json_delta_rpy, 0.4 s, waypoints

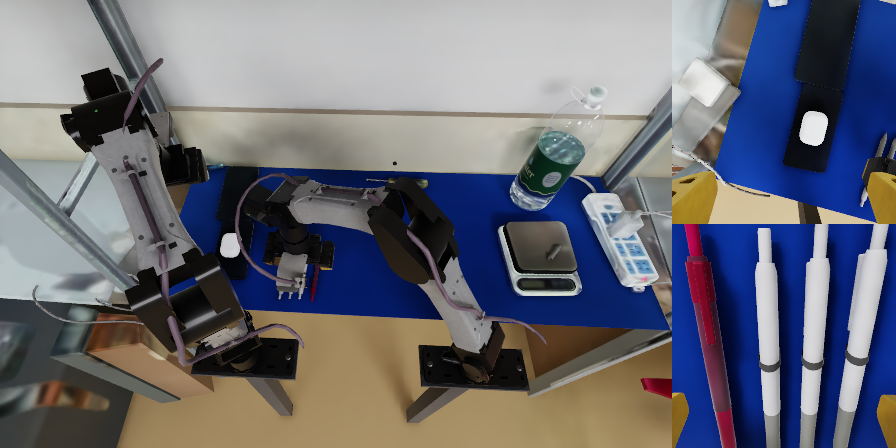R 206 135 32, -1 -1 -100, 6 100 -1, 94. L 241 353 278, 39 10 -91, 26 -97 0, 76. Camera -198 32 828, 54 3 -84, 5 -100 -1

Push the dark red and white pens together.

{"right": {"position": {"x": 0.0, "y": -0.5, "z": -11.2}, "rotation": {"roll": 0.0, "pitch": 0.0, "yaw": 0.1}}, "left": {"position": {"x": 0.2, "y": -0.1, "z": 0.2}, "rotation": {"roll": 0.0, "pitch": -0.1, "yaw": -0.1}, "grip": 0.82}}
